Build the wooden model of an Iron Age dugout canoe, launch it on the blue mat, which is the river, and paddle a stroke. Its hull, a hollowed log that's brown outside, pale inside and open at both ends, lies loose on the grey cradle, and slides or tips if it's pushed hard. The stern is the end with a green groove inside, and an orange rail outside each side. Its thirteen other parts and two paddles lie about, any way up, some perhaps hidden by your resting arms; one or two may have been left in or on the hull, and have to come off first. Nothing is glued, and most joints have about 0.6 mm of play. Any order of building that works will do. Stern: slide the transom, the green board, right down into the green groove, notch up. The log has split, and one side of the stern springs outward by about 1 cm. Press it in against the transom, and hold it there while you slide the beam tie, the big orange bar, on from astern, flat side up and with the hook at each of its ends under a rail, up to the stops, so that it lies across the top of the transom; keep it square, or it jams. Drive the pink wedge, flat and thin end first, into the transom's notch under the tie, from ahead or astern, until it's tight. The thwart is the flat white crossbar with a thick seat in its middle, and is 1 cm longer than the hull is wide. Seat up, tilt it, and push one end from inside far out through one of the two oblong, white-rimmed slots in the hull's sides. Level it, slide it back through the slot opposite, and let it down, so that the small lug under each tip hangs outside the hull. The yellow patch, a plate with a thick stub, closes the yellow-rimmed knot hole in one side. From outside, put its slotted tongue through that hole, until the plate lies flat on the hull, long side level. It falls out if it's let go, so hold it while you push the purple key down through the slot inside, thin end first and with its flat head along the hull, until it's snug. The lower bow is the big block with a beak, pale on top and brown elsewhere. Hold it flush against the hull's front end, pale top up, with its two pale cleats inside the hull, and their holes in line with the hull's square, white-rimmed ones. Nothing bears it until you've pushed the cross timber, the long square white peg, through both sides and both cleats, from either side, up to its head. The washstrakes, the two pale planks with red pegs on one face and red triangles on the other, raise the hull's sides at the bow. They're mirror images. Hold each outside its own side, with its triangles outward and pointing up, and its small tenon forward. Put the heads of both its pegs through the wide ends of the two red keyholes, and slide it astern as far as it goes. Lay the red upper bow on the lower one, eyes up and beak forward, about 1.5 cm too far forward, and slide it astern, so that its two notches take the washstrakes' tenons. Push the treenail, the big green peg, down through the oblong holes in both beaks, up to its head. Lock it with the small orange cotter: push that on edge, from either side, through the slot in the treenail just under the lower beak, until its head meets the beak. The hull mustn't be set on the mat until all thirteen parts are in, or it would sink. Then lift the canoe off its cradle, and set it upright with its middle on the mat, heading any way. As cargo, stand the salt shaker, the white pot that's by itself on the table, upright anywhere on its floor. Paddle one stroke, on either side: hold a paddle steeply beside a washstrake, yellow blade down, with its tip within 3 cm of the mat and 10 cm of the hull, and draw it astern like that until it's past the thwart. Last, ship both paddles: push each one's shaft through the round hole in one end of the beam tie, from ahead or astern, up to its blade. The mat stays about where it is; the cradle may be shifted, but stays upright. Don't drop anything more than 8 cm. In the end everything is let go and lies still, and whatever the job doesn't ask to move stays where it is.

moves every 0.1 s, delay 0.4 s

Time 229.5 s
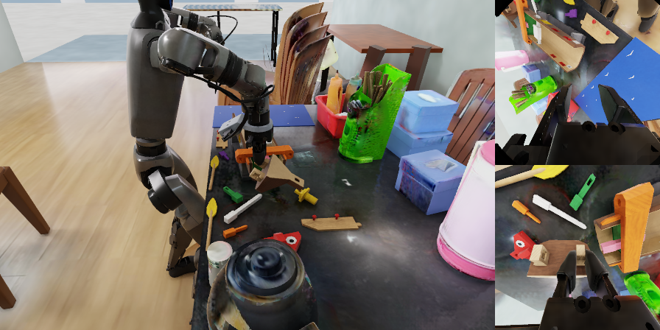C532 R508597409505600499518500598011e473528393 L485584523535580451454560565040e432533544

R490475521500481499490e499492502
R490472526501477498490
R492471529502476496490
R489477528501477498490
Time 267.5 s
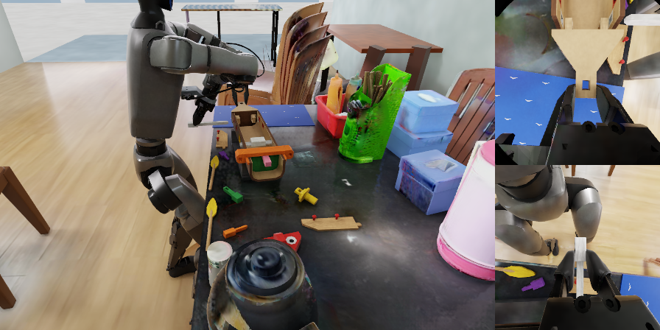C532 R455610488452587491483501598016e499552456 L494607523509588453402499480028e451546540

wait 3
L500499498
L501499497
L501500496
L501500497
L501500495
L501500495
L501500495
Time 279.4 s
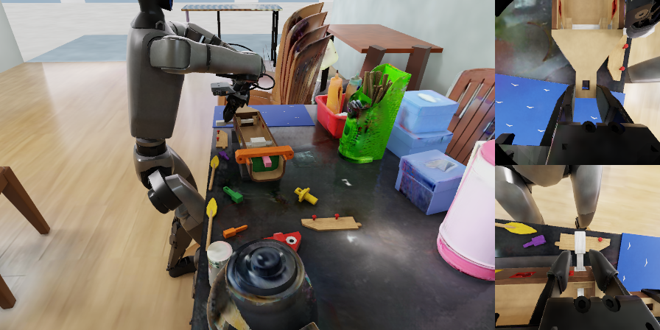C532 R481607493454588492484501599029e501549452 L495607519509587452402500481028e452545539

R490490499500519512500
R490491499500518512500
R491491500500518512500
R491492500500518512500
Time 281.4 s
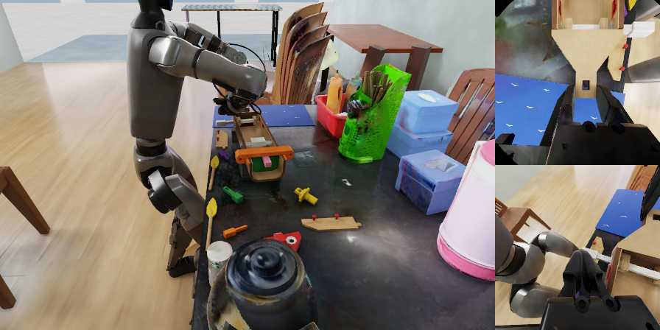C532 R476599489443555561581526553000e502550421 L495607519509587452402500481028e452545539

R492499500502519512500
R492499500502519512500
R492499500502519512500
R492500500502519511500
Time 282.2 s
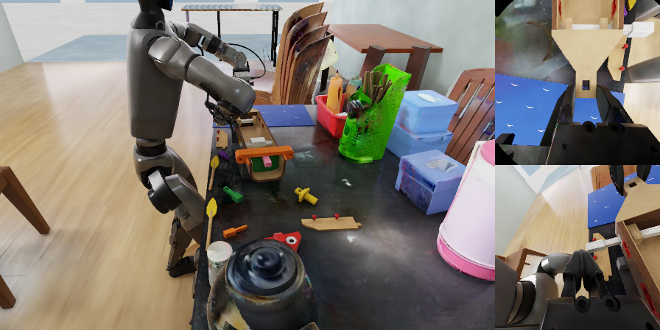C532 R473601487466545583588547511000e495556410 L495607519509587452402500481028e452545539

R490505502502517511500
R491503502502512508500
R492503501502509506500
R491503501502507505500
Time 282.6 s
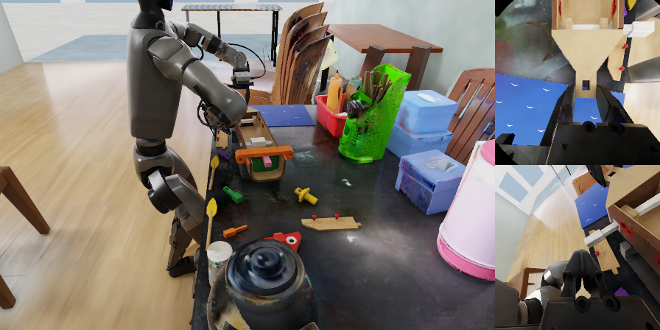C532 R472604486482542589582557489000e491560407 L495607519509587452402500481028e452545539

R490504501502507506500
R490504501502507506500
R490504501501507506500
R491501501502504504500
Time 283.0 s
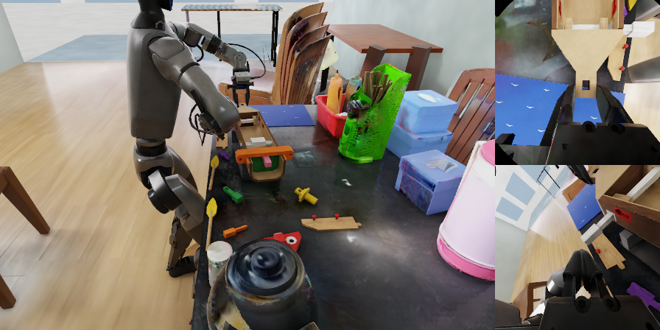C532 R472607486494541591574563477000e487565407 L495607519509587452402500481028e452545539

R492499501502501503500
R492498500
R490497500502499502500
R490496501502499502500
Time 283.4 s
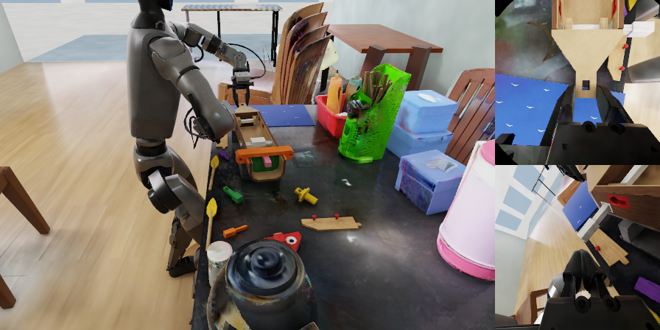C532 R471609487501541591569566470000e485568407 L495607519509587452402500481028e452545539

R490496501502499502500
R490496501502498503500
R489496501502498503500
R489496501502498503500
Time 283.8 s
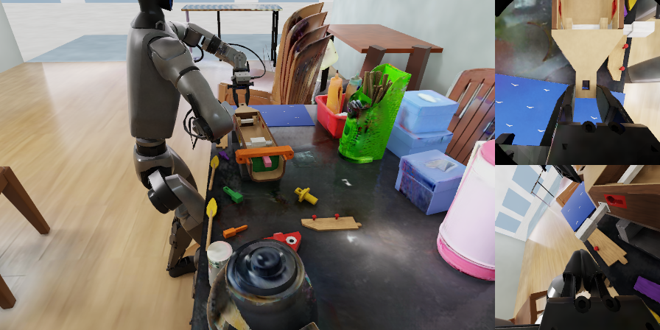C532 R472610486502541591568566469000e484569407 L495607519509587452402500481028e452545539

R490497500502499503500
R490497500502499503500
R490496500502499503500
R490496501502498503500
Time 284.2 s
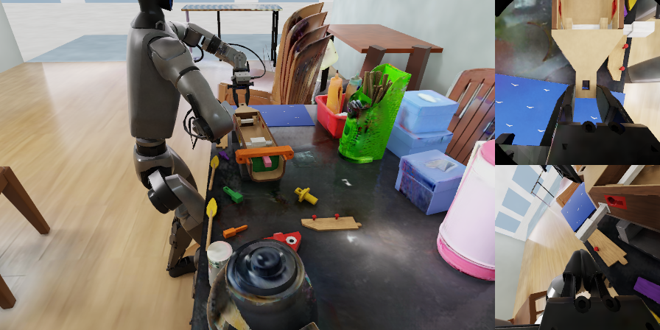C532 R472609487502541591569566469000e484569407 L495607519509587452402500481028e452545539

R490496501502498503500
R490497500501498503500
R489497500501499503500
R490497500501499503500
R490497500502499503500
R490496500502498503500
R490496500502498503500
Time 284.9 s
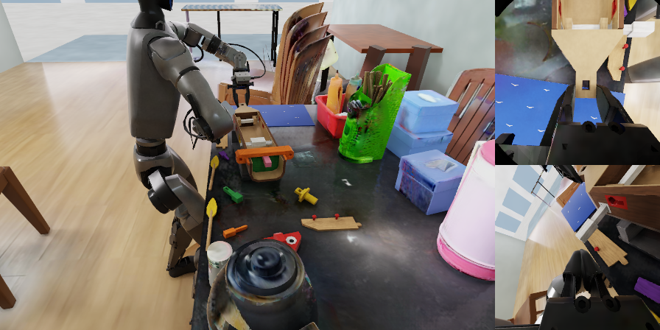C532 R471609487502541591569566469000e484569407 L495607519509587452402500481028e452545539

R490497500502499503500
R490497500502499503500
R490497500501499503500
R490497501502499503500
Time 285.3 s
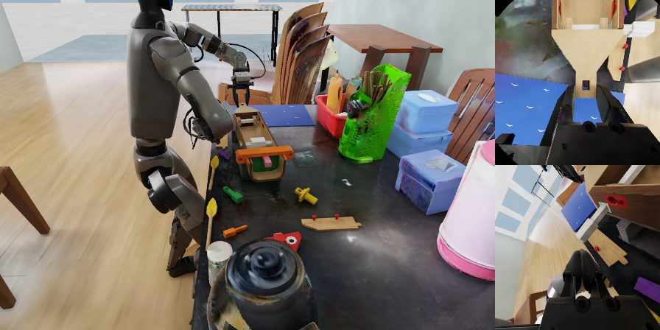C532 R471609487502541591569566469000e484569407 L495607519509587452402500481028e452545539

R490497500501498503500
R490497501502498503500
R490497500502498503500
R490497500502499503500
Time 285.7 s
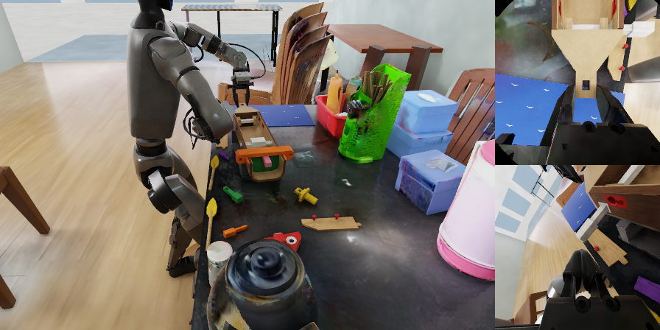C532 R472609487502541591568566469000e484569407 L495607519509587452402500481028e452545539

R490497500501499503500
R490497500501499503500
R490497500502499503500
R490496500502499503500
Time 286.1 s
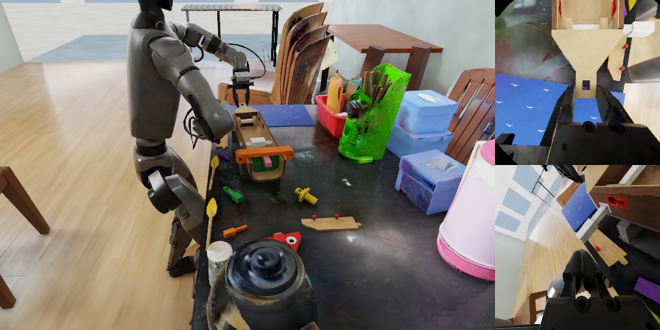C532 R471609487502541591569566469000e484569407 L495607519509587452402500481028e452545539

R490497500502499503500
R487496501502498504500
R484495502503498505500
R482494503503497506500
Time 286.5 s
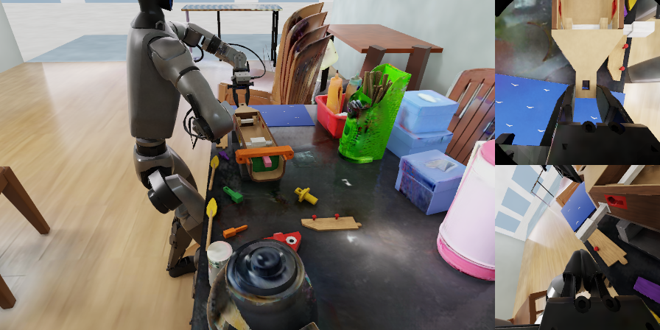C532 R472609487502541591569566469000e484569407 L495607519509587452402500481028e452545539

R482494503503497506500
R485495502503498505500
R487495501502498504500
R489496500502499503500
R490496500502499503500
R490497500502499503500
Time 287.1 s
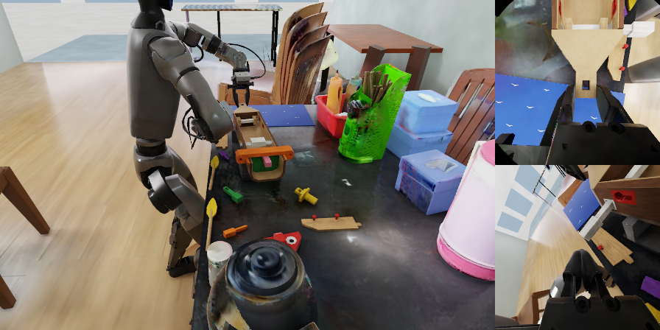C532 R470609487500540592568567470000e484569407 L495607519509587452402500481028e452545539

R490496500502499503500
R490496500502499503500
R490496500502498503500
R490496500502498503500
R490496500502498503500
R490497500501499503500
R491497500501499503500
R492497500
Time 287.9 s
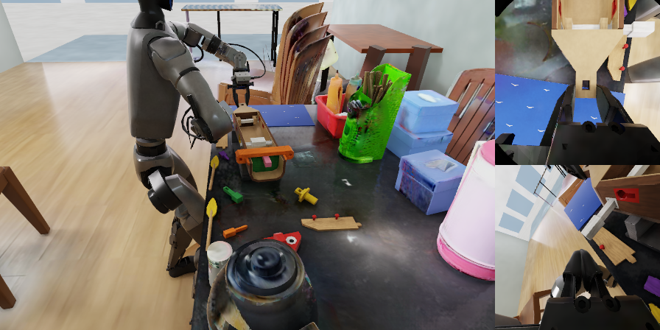C532 R469609487500540592567568471000e484570407 L495607519509587452402500481028e452545539

R493498500
R493498500
R493498500
R493498500
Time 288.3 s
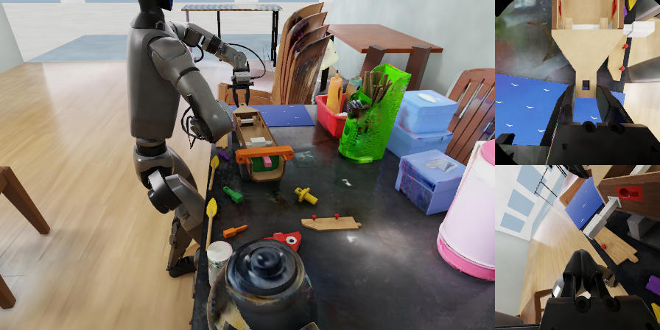C532 R468608487499539592567569471000e484570407 L495607519509587452402500481028e452545539

R493498500
R493498500
R495497501
R497497501
R498498500
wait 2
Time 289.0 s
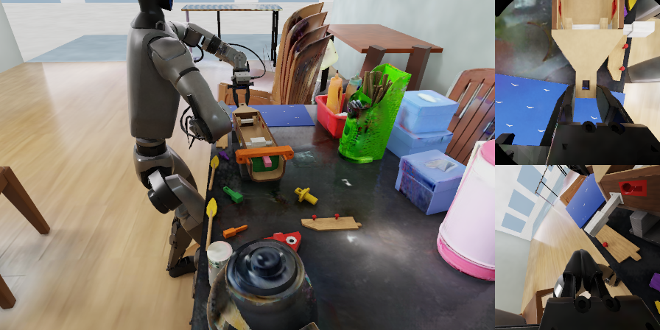C532 R467608487498539592566570471000e483570407 L495607519509587452402500481028e452545539

R501501502
R502503505500500499500
R503505506
R504505506
R506505506498501499500
R506505507
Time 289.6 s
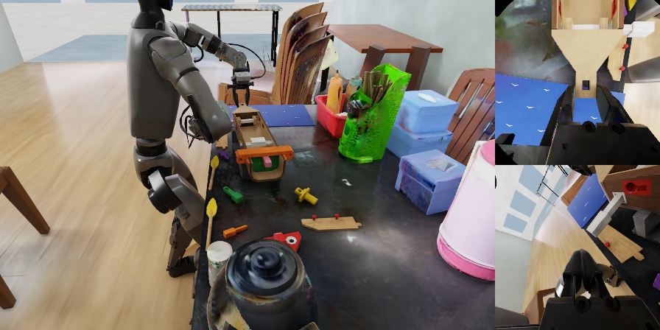C532 R467608488498538592566570472000e483570407 L495607519509587452402500481028e452545539

R506505507499501499500
R505505505
R506503503
R507501502
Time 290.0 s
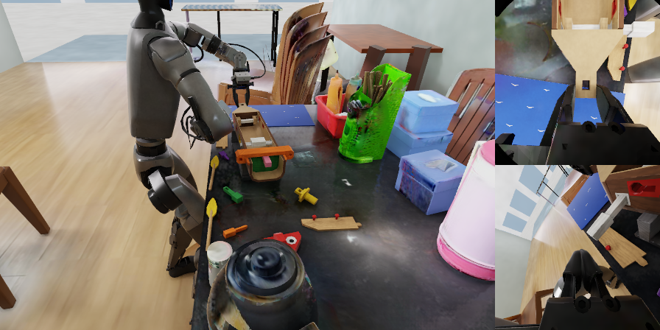C532 R467609489498538592567569473000e484571409 L495607519509587452402500481028e452545539

R507500502
R507501502
R507501501
R507501501
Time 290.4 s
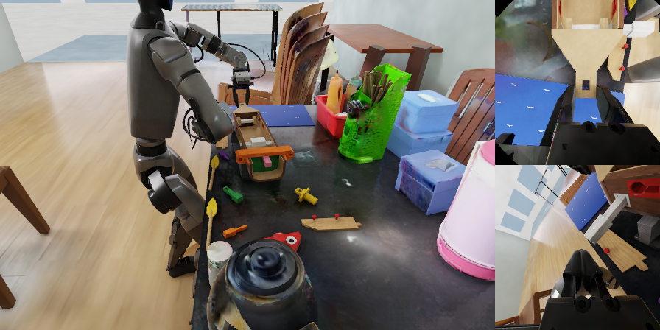C532 R468610491499539592567569472000e484572410 L495607519509587452402500481028e452545539

R508500501499501499500
R510500501 L499501499
R512500501499502499500 L498501499500501501490
R512500501500503499500 L497502499
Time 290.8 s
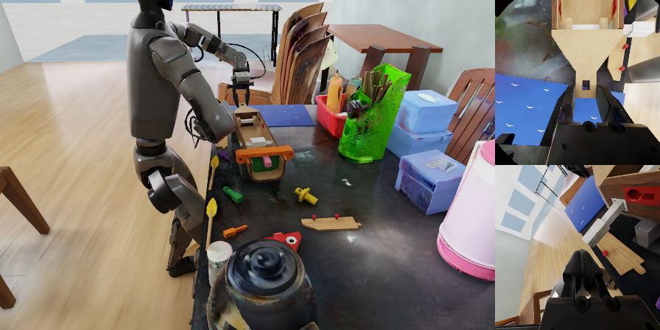C532 R470610492498539592567569472000e485572411 L495607519509587452402500481028e452545539

R512500501500503498500 L497502499
R512500501500502498500 L497502498500501502490
R513500501 L496503498
R512500502 L496502498
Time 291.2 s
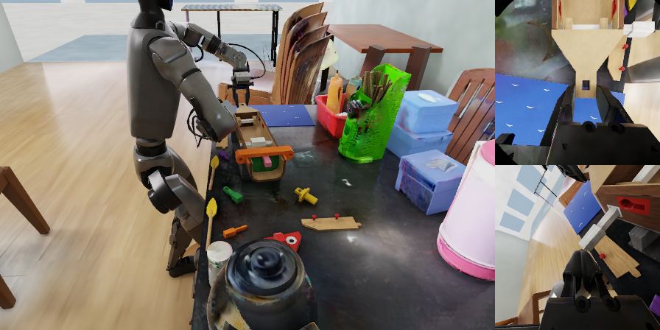C532 R472610492499539592567568471000e485572411 L495607519509587452402500481028e452545539

R512500502 L497502498
R514500502500503498500 L497502498
R516499502500504498500 L497502499
R518499502500504498500 L497502499
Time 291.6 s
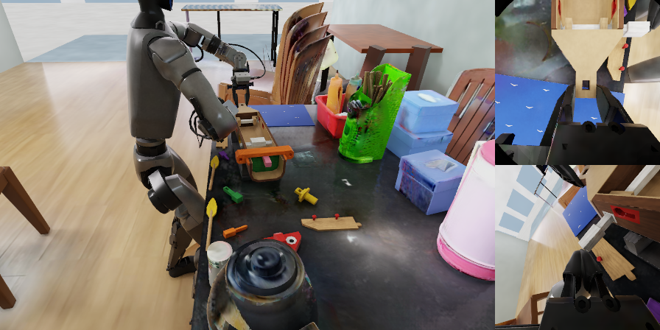C532 R473610492500539592568568472000e486571411 L495607519509587452402500481028e452545539

R520499503500504498500 L497502499
R522499503500504497500 L497502499
R524499503500505497500 L497502498
R523498503500506496500 L497502498
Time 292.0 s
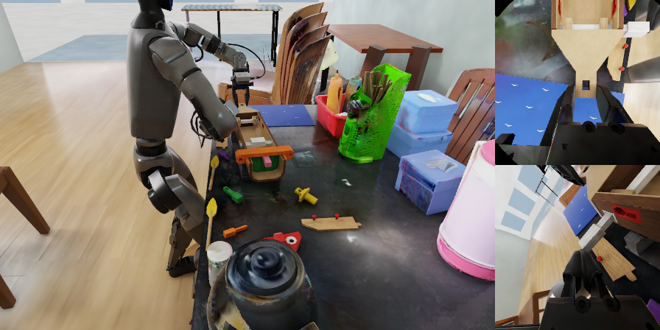C532 R473610492498539592567569473000e486571411 L495607519509587452402500481028e452545539

R523498502500506496500 L497502498
R523498502500506495500 L497502498
R523498502500506495500 L497502498
R523498502500507495500 L497502498
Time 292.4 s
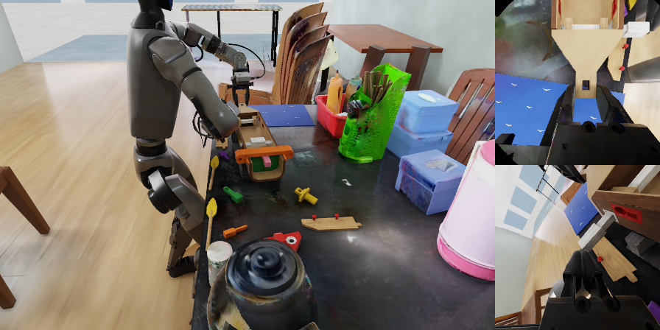C532 R473611493495539592567570474000e487571412 L495607519509587452402500481028e452545539

R500500500500500500500 L500500500500500500490
hold
hold
R503500500
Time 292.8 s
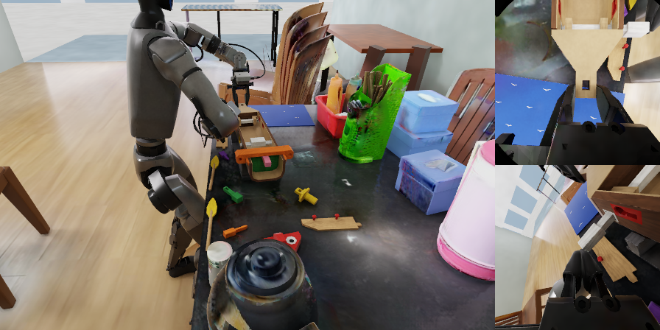C532 R473611493494539592567570474000e487570412 L495607519509587452402500481028e452545539

R503500500
R503500501
R501498500500504498500
R499497499499507497500
R499496500500505497500
R499496501 L500499500
R502498501
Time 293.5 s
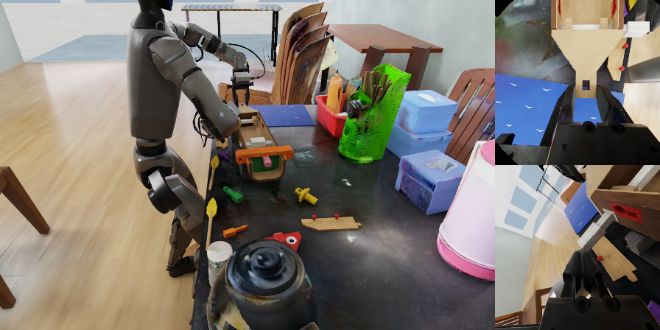C532 R473611492495539592566570473000e487571412 L495607519509587452402500481028e452545539

R503499501
R505499501
R507499501 L500500500
R510500501500501499500 L499500499500501501490
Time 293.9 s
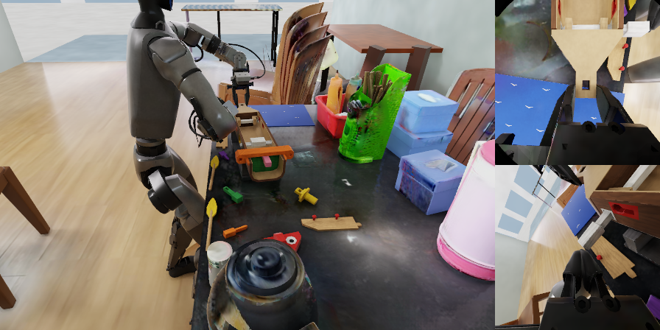C532 R473610492501540592566568469000e486571411 L495607519509587452402500481028e452545539

R512500501500502498500 L498501499
R514499501500503498500 L497501498
R517499501500504497500 L496502498499501502490
R519499502500505497500 L496502498
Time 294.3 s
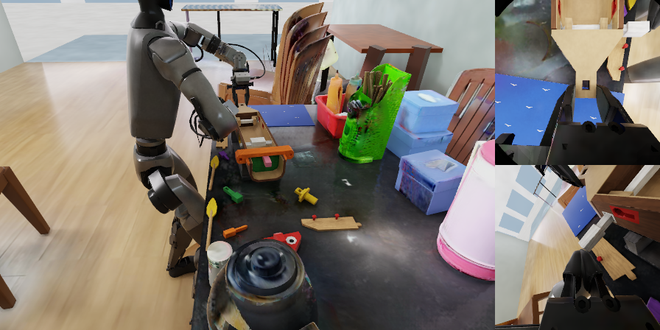C532 R473610492500540592567568471000e486571411 L495607519509587452402500481028e452545539

R521499502500505496500 L495503497499502503490
R522498502500505496500 L495503497499502502490
R517498502500503497500 L495503497499502502490
R517498502501504498500 L495503497
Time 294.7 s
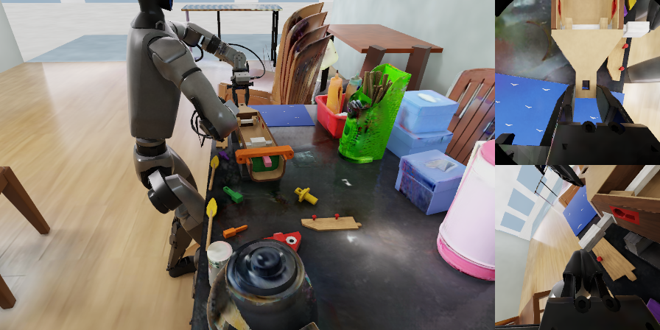C532 R474610492498539592567569472000e486571411 L495607519509587452402500481028e452545539

R517498502501504498500 L495502498
R518497502501504497500 L495502497
R519497502500504497500 L495503497
R519497502500504497500 L495503498
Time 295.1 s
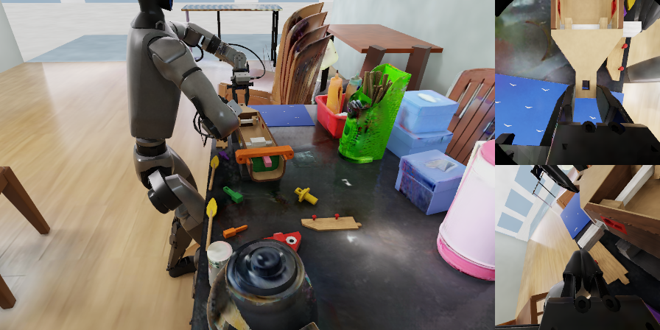C532 R476610493500540592568568470000e487570412 L495607519509587452402499481028e452545539

R518497502500505497500 L495503498
R518497502501505496500 L495502497
R515497502501504497500 L495502497
R514497502501504497500 L495502497
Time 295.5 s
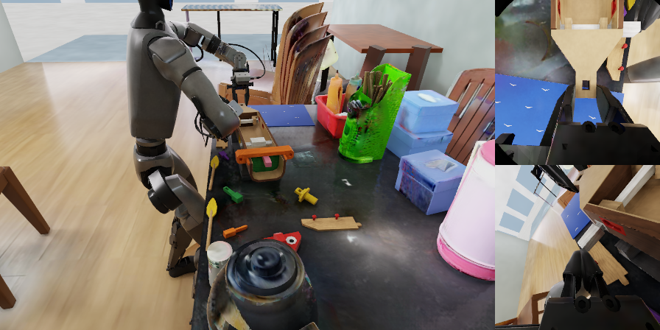C532 R477610493499540592567568471000e487570412 L495607519509587452402499481028e452545539

R514497502501504497500 L495502497
R514496502501504497500 L495503498499502502490
R514497502501504497500 L495502497
R514497502501504497500 L495502497499502502490
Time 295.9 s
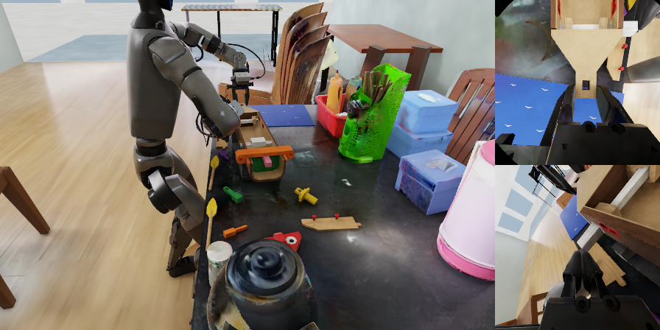C532 R478611493500540592567568470000e488570412 L495607519509587452402499481028e452545539

R514497502501504497500 L495502497500502502490
R514497502501504497500 L495502497499502502490
R508496498501503498500 L495502497499502502490
R501496495500503499500 L495502497499502502490
R495496493500502499500 L495502497499502502490
R489496492500499499500 L495502498
R487481485503496497500 L495502498
R491464478506495494500 L495502497
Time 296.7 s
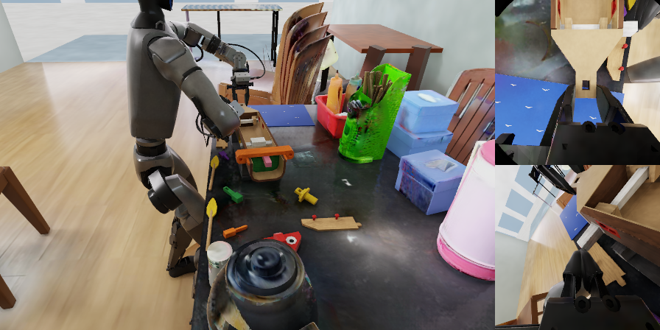C532 R478611492501540592567568470000e487570411 L495607519509587452402499481028e452545539

R498451475508497491540 L495502498
R501446477508498491540 L495503498499502502490
R504449476506500488540 L495502498
R506451474504500486535 L495502498
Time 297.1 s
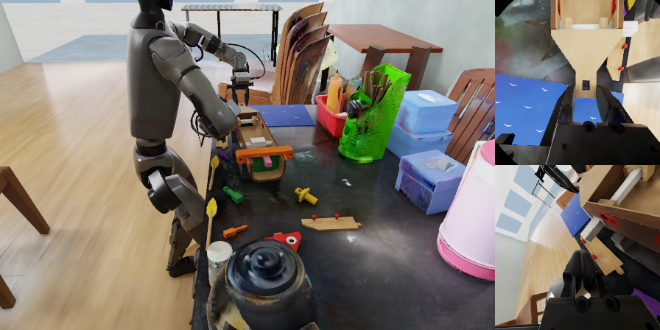C532 R476607488502540592568566470000e486566407 L495607518509587452402499481028e452545539

R503467484503500490522 L495502497
R501482495503499495510 L495502497
R498494503503499500500 L495502497
L495502498
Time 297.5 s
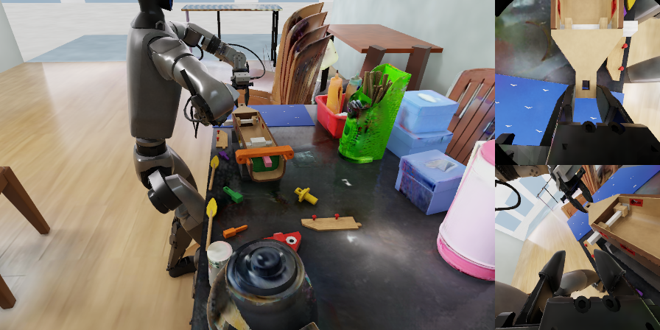C532 R477593479505535593575560473043e485553398 L495607519509587452402500481028e452545539

L495502497
L495502497
L495502498
L495502498
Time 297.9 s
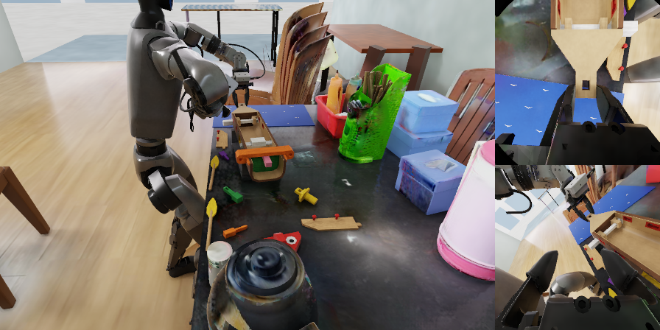C532 R478585475507532594580555475064e483544395 L495607519509587452402499481028e452545539

L495502497
L495502497
L495502497
L495502497
L495502497
R501501500499500499500e500500500 L495502498
R504503500498500497500e501501500 L496502498
R509506501497501495500e502503501 L496502498
R516509503495502492500e503506502 L495502498
R524511504494503489500e504508503 L495502498
R533511505492505486500e505509504 L495502498
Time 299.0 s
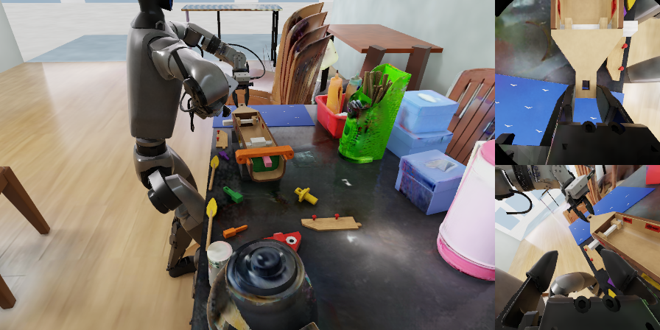C532 R478585475508532594581554475064e483544395 L495607519509587452402499481028e452545539

R542511505491507484500e506510505 L496502498
R551507506491510482500e507512507 L495502497
R560502505491514480500e507513508 L495502498
R568495503492517479500e508513509 L495502498
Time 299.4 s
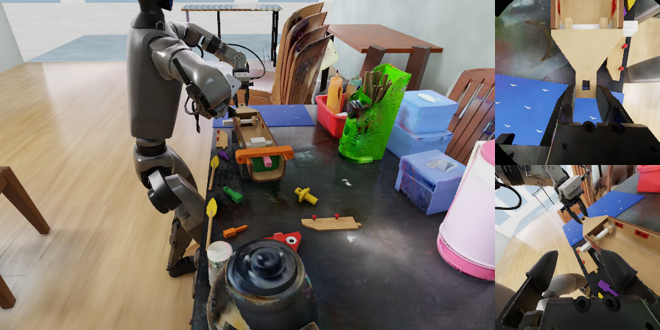C532 R484588476513535593585545471064e484547396 L495607519509587452402499481028e452545539

R575488499492521479500e508513510 L496502498
R580480494493524480500e508513511 L496502498
R582472488495528482500e508514512 L496502498
R583464479496532484500e508513513 L496502498
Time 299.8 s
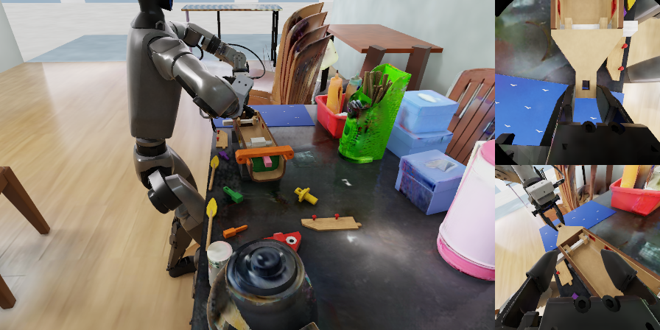C532 R500590479531540586587524457064e486551399 L495607519509587452402499481028e452545539

R580460471498534486500e508513514 L495502498
R574458461499536490500e507512515 L496502498
R566460453501537494500e507512515 L496502498
R556464446502537498500e507511516 L496502498
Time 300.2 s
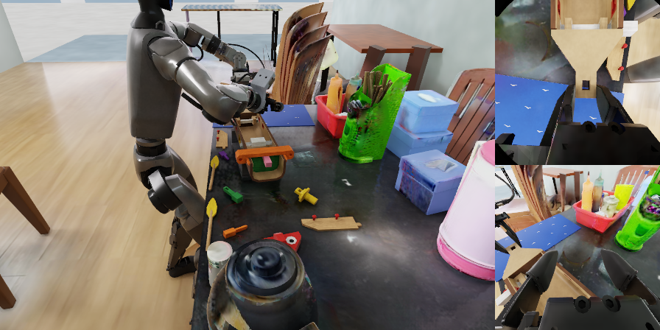C532 R525586477561537570575503434064e489557403 L495607519509587452402499481028e452545539

R546471441503536502500e506511516 L496502498
R536480438504534506500e505510516 L496502498
R525489439506532510500e505509516 L496502498
R516498442506529513500e505508516 L496502498
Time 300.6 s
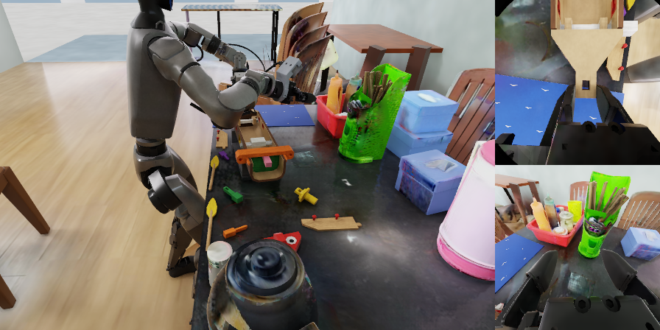C532 R548575466586531540543496410064e491562408 L495607519509587452402499481028e452545539

R507506449507525516500e504508517 L496502498
R500513455507520517500e503507516 L496502498
R494519463507516518500e502506515 L496502498
R490521470507513518500e502505514 L496502498
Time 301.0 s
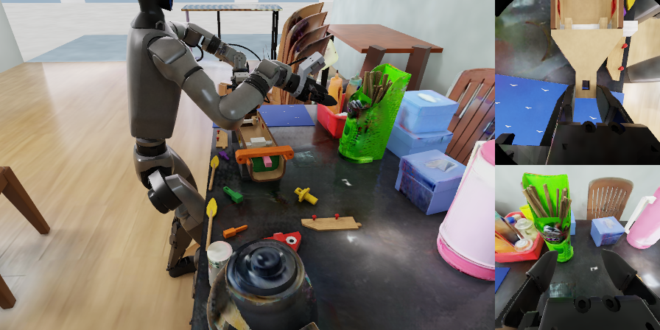C532 R559572447592539506505502400064e492566414 L495607519509587452402499481028e452545539

R488521478507510517500e502504514 L496502498
R488521485507506515500e502504512 L496502498
R488519490506504513500e501503511 L496502498
R489516494505502511500e501502510 L496502498
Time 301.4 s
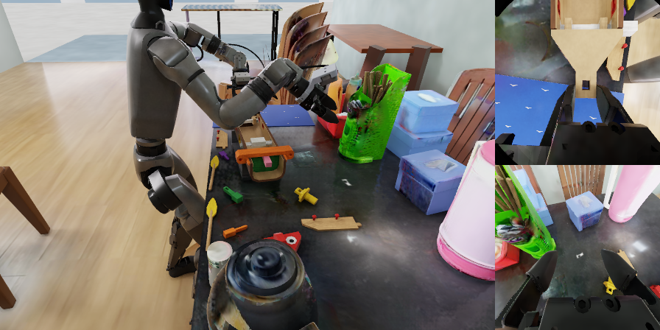C532 R559579432580559488480508402064e492570419 L495607519509587452402499481028e452545539

R491512498504500508500e502501508 L496502498
R494507501503499506500e502500506 L496502498
R498502502502499503500e502499504 L496502498
R501498504e502498503 L496502498
